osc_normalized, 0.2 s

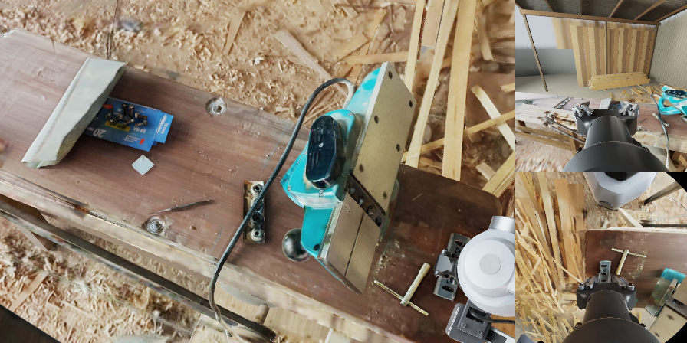R 373 -360 13, 28 -14 -95, 45 89 1, 30. L 420 330 258, 93 -26 -25, -26 -96 0, 90. Camera 121 -26 941, 44 -4 -90, -10 -100 0

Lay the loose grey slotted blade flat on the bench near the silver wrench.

[0.000, 0.004, 0.007, 0.009, 0.000, -0.004, 0.06, 0.000, 0.000, 0.000, 0.000, 0.000, 0.000, -1.00]
